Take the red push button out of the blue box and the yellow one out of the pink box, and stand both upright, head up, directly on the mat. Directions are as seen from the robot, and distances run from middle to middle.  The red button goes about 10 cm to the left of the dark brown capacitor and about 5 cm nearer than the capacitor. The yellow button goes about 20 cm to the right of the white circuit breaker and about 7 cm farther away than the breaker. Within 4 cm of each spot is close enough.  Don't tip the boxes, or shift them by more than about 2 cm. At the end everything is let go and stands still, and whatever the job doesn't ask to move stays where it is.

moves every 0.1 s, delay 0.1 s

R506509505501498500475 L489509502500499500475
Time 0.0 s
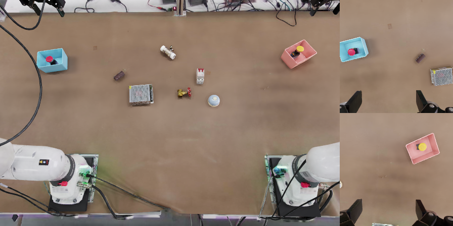C570 R643658409500599485600501509086e641593300 L383652406498600496600501493085e379589290

R512517509501497500475 L479518505500498500475
R518526514502495500477 L469526507501497500476
R523532517502494500494 L463532509501497500491
R525534518503493500500 L461534510
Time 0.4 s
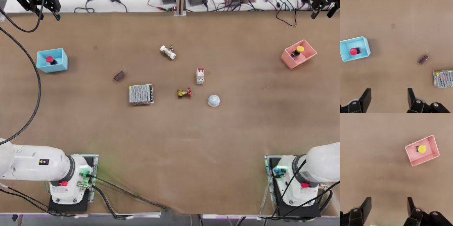C570 R646663411500599486599502511061e642593302 L378657407498600497600501496060e378589291

R519524514502494500500 L473524507
R518523513502494500500 L474524508500499500500
R518523513503494500500 L474525509
R521526515503493500500 L469529510501499500500
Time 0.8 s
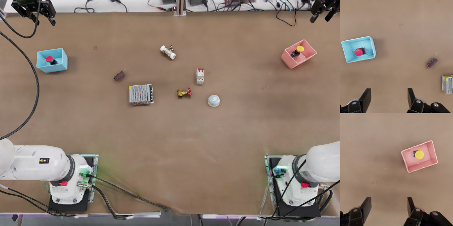C570 R651672415500599487599503516061e643595305 L369665409498600497600501499060e377589292

R517521511503495499500 L475523508
R517523512502495499500 L474525508501499499500
R518525513503494499500 L473526508501499499500
R520529515503493499500 L470530509501498499500
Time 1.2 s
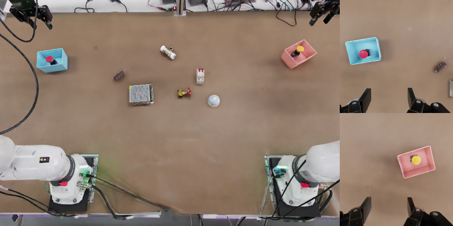C570 R655679419500599489598503520061e644596308 L360673411498600497600502501060e375590295

R517522511502494499500 L478524507
R518524511502494499500 L478527508
R518525512503494499500 L477529509501499498500
R520529514503493499500 L473533510501498498500
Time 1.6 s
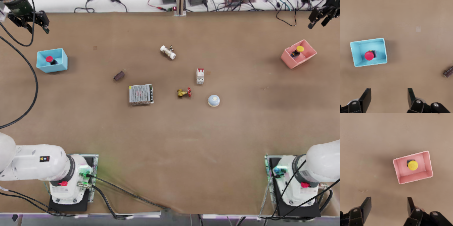C570 R660687422500600491597503525061e645598311 L352681412498600497600502504060e374591298

R516523510502494499500 L480525508
R516525510502494499500 L479528509
R516527512503494500500 L479530510502499498500
R517530513503493500500 L476534510502498498500
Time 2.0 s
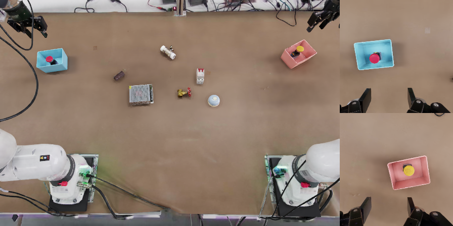C570 R664695425500600492595502530061e646600315 L345690414498600497600502507060e372593302

R514523510502495500500 L482527508
R513526509502495500500 L482529507
R513528510503494500500 L482532509501499498500
R514532512504493500500 L479537509502498498500
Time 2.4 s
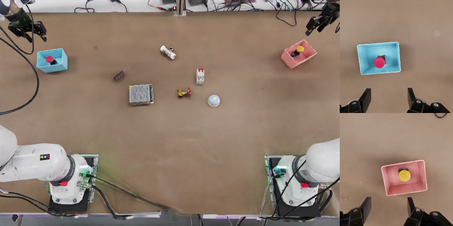C570 R668703428500600494594502535061e648602318 L338699415498600498600502509060e370595307

R511524509503494500500 L483529508
R510526508502494500500 L484532507
R509528508503494500500 L485535507501499498500
R509532509503494500500 L484538508501498498500
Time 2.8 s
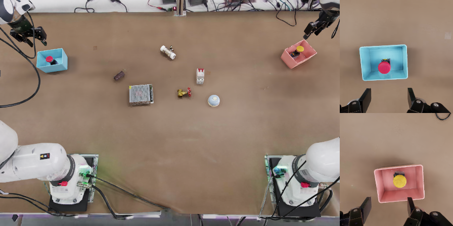C570 R671712430501600495592501540061e649605322 L333709416499600498599502512060e368598312

R508526507503495501500 L487531507
R507524505502495501500 L489530507
R505521505502495501500 L492526507502499499500
R503518504503496501500 L494524507
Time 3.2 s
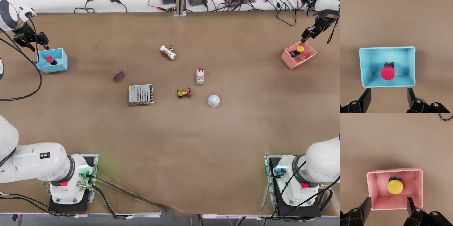C570 R673721431501600497590501544061e650608325 L329719417499600498599501515060e367602316

R501517504503496501500 L495522506
R500513503502497501500 L496518504
R500510503502497501500 L497515504501500498500
R500508503502497501500 L497512503
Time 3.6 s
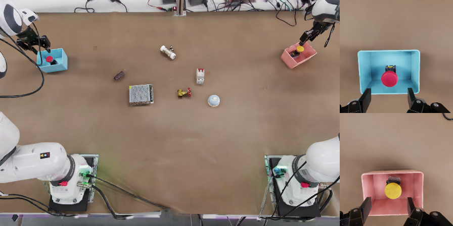C570 R674726432501600498589500546061e651610326 L328725418499600499599501516060e366604319

R500508503502497501500 L498511504
R500508502502498501500 L498510504502500499500
R500508502502498501500 L498511504
R499508502502498501500 L499511504
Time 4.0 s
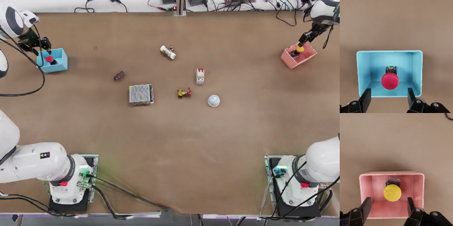C570 R674729432501600498588500547061e651611327 L327728418499600499599501516060e366605321

R499506502502498501500 L499509503
R499503502502498502500 L500506503
R499501502 L500504503
R499500502 L500502503
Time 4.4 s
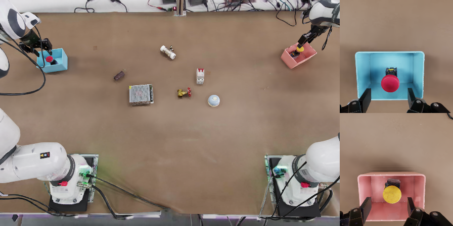C570 R674730432501600498588500548061e651611328 L327730418499600499599501516060e365606321

R499499502 L500502503
R498499502 L500502503
R498500502 L500502502
R498500501 L499502501
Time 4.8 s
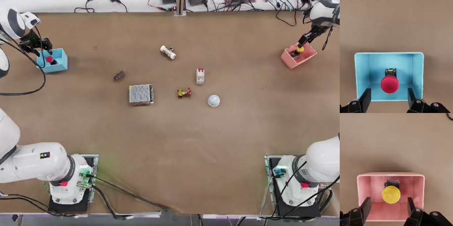C570 R674730432501600499587500549061e652611328 L327730419499600500599501517060e365606322

R497500501
R497500501
R498500501
R498500501
R498500501
R500510500 L499510500
R501521500 L498520499
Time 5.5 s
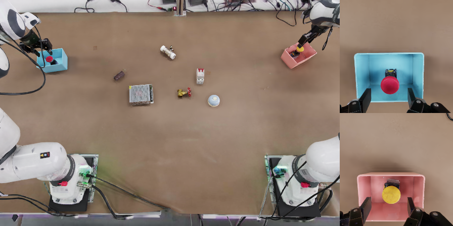C570 R674730432501600499587500549061e652611328 L327731419500600500599500516060e365606322

R501529500 L499528499
R501533500 L500532499
R499529502 L501527500
R499523502 L501521500
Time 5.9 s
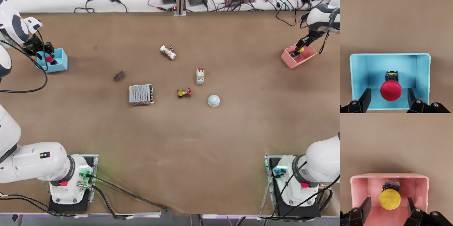C570 R675738432500600499587500549061e652613330 L326738418500600500599500516060e364609325

R498514503 L502513501
R499507503 L502507501
R499502503 L502502501
R499499503 L502500502
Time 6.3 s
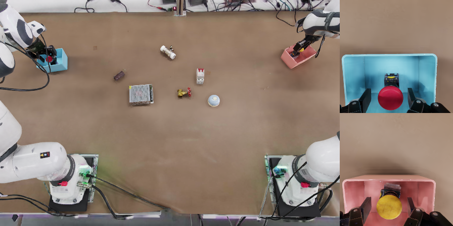C570 R675744432500600499587500549061e653616332 L326743418499600500599501516060e364611327

R499499503 L502499501
R499499503 L502499501
R499499502501500500460 L502499501500500499460
R500500502500500500460 L502500501500500499460
R500500501500500500460 L502499501500500499460
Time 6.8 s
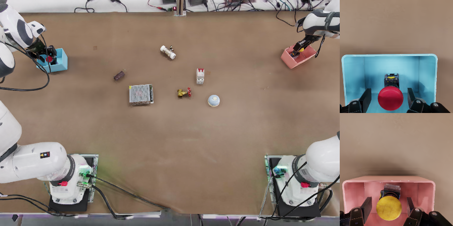C570 R675744432500600500587500549050e653616332 L326743418500600500599500516052e364611327

R500500501500500500460 L502499501500500499460
R500492501500500500463 L502492501500500500462
R500485501500500500463 L502484501500500500462
R500463501500500500463 L502462501500500500462
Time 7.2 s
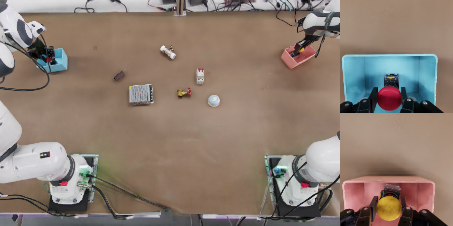C570 R675743432500600500587500549039e653616332 L326743418500600500599500516038e364611326

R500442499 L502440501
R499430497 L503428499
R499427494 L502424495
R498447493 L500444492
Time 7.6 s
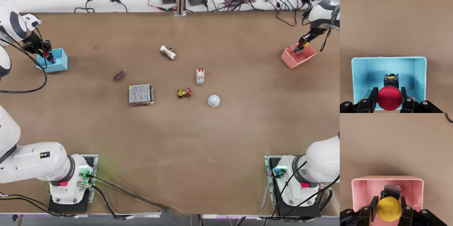C570 R675731434500600501587499549035e652612329 L326731420501600502599499516038e364607323

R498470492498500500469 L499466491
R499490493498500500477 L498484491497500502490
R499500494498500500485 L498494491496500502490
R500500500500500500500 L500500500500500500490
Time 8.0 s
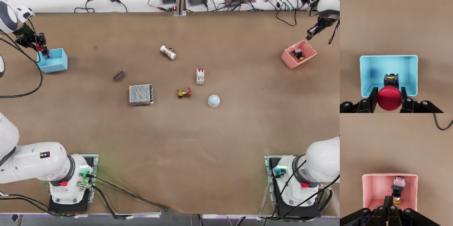C570 R675720434500600502587499549000e651608324 L327721420502600503599497516038e365603318

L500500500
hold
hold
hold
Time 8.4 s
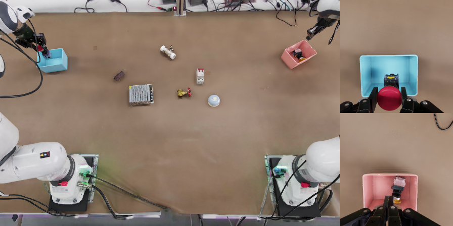C570 R675720434500600502587499549000e651608324 L327721420502600503599497516038e365603318

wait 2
R501508495500504495540 L514499493
R502516491500508491540 L527499487
R504523486500511488540 L539498481
R504528484499511486529 L546494475
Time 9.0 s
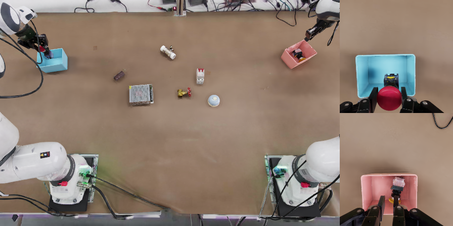C570 R675722434502600503589497546023e651608324 L330723420503600503599497515038e366603318

R505528483499511486515 L550490471499498501490
R506520487500508489500 L538488475499497502490
R508520490500508489500 L536488474499497502490
R511521491500509488500 L536490473499497503490
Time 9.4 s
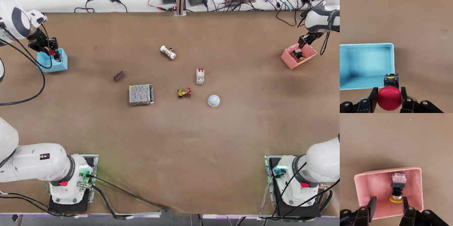C570 R675730430512599502591489539045e648608325 L343723415504600503599496514038e370599313

R512524491500510487500 L539492471499497503490
R509520493500508489500 L531492475499498503490
R508521496500505492500 L532491474499498504490
R509520497500503494500 L533491474499498504490
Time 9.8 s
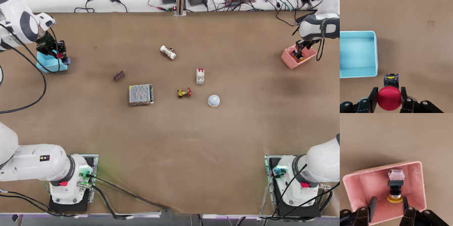C570 R676737428519598500593482532045e646610327 L355723410505600502599495515038e373596309

R512521498501502495500 L538491472500498504490
R512516498501502495500 L530491476500498504490
R511516498500502495500 L531492475500498504490
R510516498500502495500 L532493474500498504490
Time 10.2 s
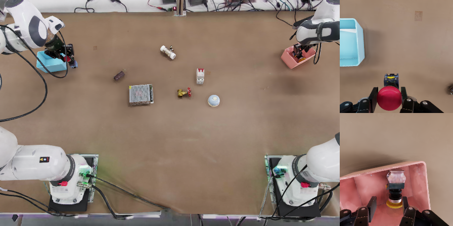C570 R678743428520598500593481532045e646613330 L365723405505600501599495515038e375594304

R510517499500502495500 L537495472500498504490
R509513500501502495500 L529494476500498504490
R510512500501502495500 L530497475500498504490
R510512500500502496500 L530499475500498504490
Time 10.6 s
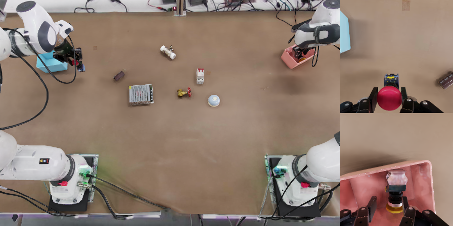C570 R679747427520598500593481531045e647615332 L376724400504600501599496515038e378592300

R510512500500502496500 L535502474500498504490
R509509501500502496500 L527501478500498504490
R510509502501501496500 L527506479500499504490
R510509502501501496500 L526511479500498504490
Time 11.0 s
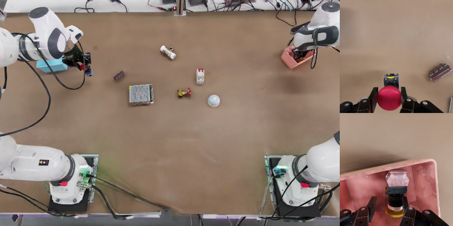C570 R679751427520598500593481531045e647616333 L387727394504600500599496515038e380591298

R510509502500501496500 L525514479501498504490
R509510501500501496500 L523522481501498504490
R508511502500501496500 L519530484500499504490
R508509503500501496500 L512532489500499504490
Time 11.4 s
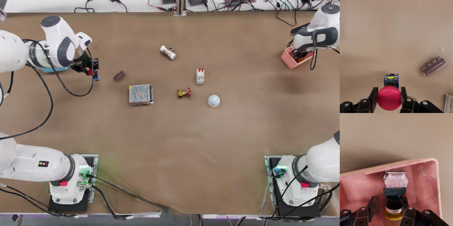C570 R680753427520598500593481531045e647617334 L395732389503600500599497515038e381592299

R508507503500501496500 L507534494499499504490
R508503504500502496500 L503529498499498503490
R508501504501502496500 L501524500500498503490
R508500504501502496500 L500516501500498503490
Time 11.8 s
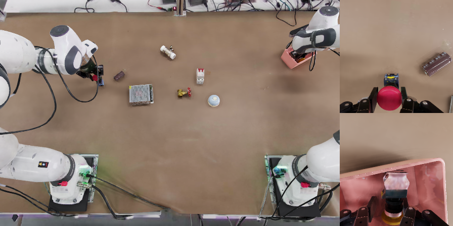C570 R680755426520598500593481531045e647618335 L397741387503600500599497515038e383593303

R508500503501502496500 L501511501500498503490
R508500503500502496500 L501506501500499503490
R508500502500502496500 L501503502500499503490
R508500502500502496500 L501502502500499503522
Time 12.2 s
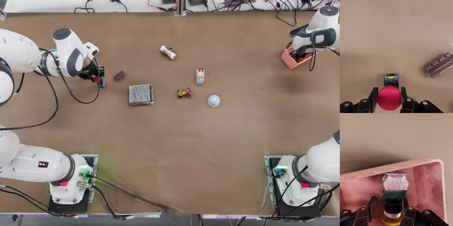C570 R680755427520598500593481531045e647619335 L397744387503600500599497515038e383595306

R507500502500501496500 L501502502500499503522
R507500502500501496500 L501500502500499503522
R507500502500501496500 L501499502500499503517
R507500502500501496500 L501488502500498502505
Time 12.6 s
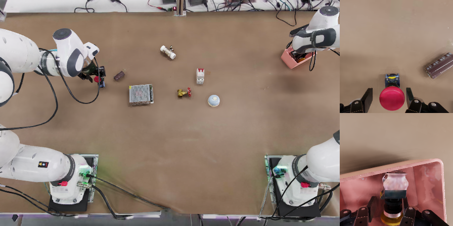C570 R680755427520598500593481531045e647619335 L397744387502600500599498515057e383595306

R507500502500501496500 L501477502
R506500502500502496500 L500465501
R504500502500501497500 L500457498
R502500502 L499454496
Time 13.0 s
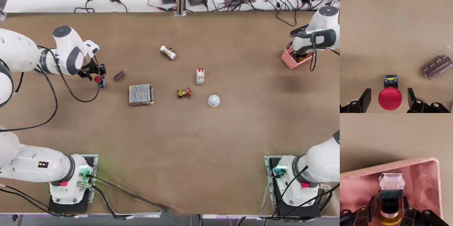C570 R682755427523597500593478531045e647619335 L398740388502600500599498515060e383594304

L498459494
L498465493
L498472493
L498477493499498502500
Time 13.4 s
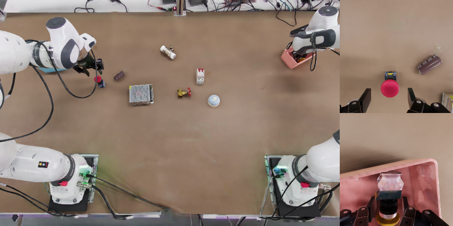C570 R682755427523597500593478531045e647619336 L398731389502600501599498515060e382591297

L497480493499499502500
L497481493499499502500
L497481494498498502500
L497481494498498502500
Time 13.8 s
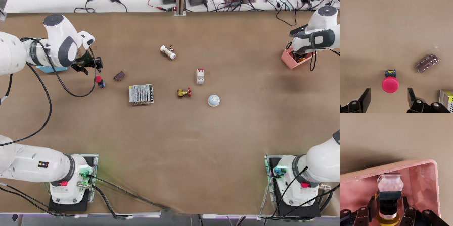C570 R682755428524597500592477531045e647619336 L398727389502600501599498515060e382590294

L497481495499498502500
L497484495499498502500
L497487494499498502500
L497489494499498503500
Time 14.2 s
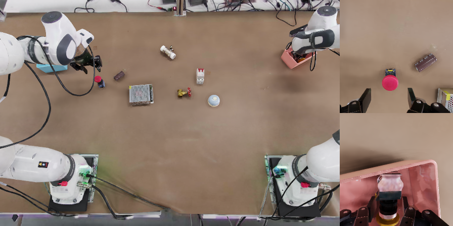C570 R682755428524597500592477530045e647619336 L398724389502600501599498515060e382590293

L497490494499498503500
L497491494499498502500
L498491494
L498491494
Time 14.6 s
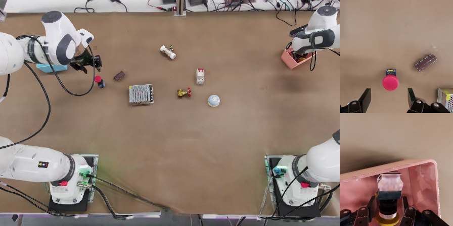C570 R682755427524597500592477530045e647619336 L398724389502600501599498515060e381590292

L498491494
L498491494
L498491495
L498493496
L498496497
